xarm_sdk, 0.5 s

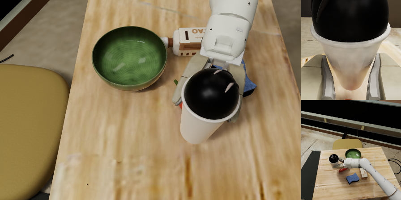R 574 106 151, 27 92 -28, 96 -29 0, 87. Camera 661 308 559, 2 -47 -88, -100 -6 0
arm.set_servo_cartesian([573.6, 106.2, 150.7, 179.7, -73.5, 73.7])
arm.set_gripper_position(717)

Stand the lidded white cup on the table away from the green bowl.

arm.set_servo_cartesian([460.7, 115.8, 191.6, 180.7, -71.8, 86.0])
arm.set_gripper_position(691)
